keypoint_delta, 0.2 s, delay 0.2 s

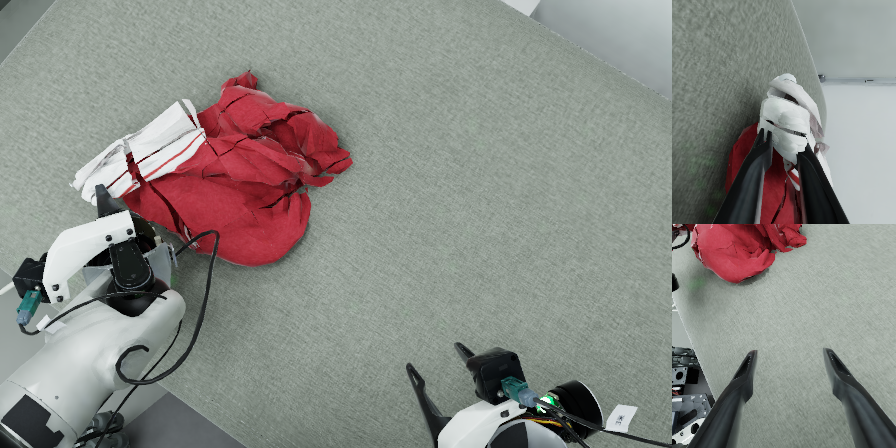R 87 698 70, -40 57 72, 91 14 40, 40. L -228 767 235, -41 47 78, -2 -86 51, 9. Camera 812, 0 97 26, 100 0 0

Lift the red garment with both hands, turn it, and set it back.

R501498502497498499505499502 L482503553466506476469491486
